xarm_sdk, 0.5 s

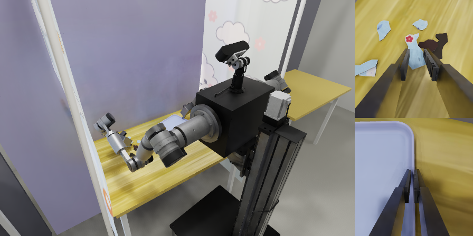R 557 -219 23, 50 7 -86, 14 -99 -1, 5. L 537 266 41, 20 -56 -81, -94 -34 1, 22. Camera -445 691 940, 63 -53 -56, -65 -76 0
right.set_servo_cartesian([557.0, -219.4, 22.7, -179.6, -30.4, 7.7])
right.set_gripper_position(51)
left.set_servo_cartesian([537.4, 266.1, 41.1, 179.6, -36.3, -69.8])
left.set_gripper_position(199)

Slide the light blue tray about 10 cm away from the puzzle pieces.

right.set_servo_cartesian([560.9, -240.9, 22.3, -179.6, -30.4, 7.7])
right.set_gripper_position(3)
left.set_servo_cartesian([537.2, 266.1, 40.8, 179.6, -36.3, -69.9])
left.set_gripper_position(167)
